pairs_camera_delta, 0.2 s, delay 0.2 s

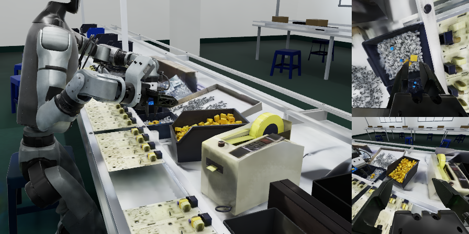R -33 -45 846, 70 8 71, 67 28 -69, 82. L -89 -12 1234, -2 100 6, -100 -2 0, 21. Camera 467, 0 -95 -33

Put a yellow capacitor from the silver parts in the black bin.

R: position x=+0 y=+0 z=+0 | L: position x=-1 y=+27 z=+2 rotation rx=+0.5 ry=+0.2 rz=+0.0 grip=+1
